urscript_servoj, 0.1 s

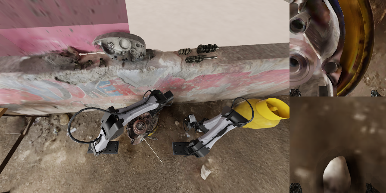R joints -48 156 42 36 -28 -61, 233 -446 15, 46 17 -87, 28 -96 -4, 50. L joints -57 129 114 -76 -3 -96, 247 -56 336, 3 4 -100, 63 -78 -1, 53. Camera 57 4 979, 44 1 -90, 2 -100 0
servoj([-0.8425, 2.7230, 0.7408, 0.6234, -0.4919, -1.0576]) # right
rq_move(120) # right
servoj([-0.9900, 2.2464, 1.9899, -1.3315, -0.0450, -1.6731]) # left
rq_move(112) # left

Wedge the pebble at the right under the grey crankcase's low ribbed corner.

servoj([-0.8280, 2.7279, 0.7320, 0.6699, -0.4767, -1.0349]) # right
rq_move(119) # right
servoj([-0.9771, 2.2845, 2.0218, -1.3629, 0.0031, -1.6515]) # left
rq_move(114) # left
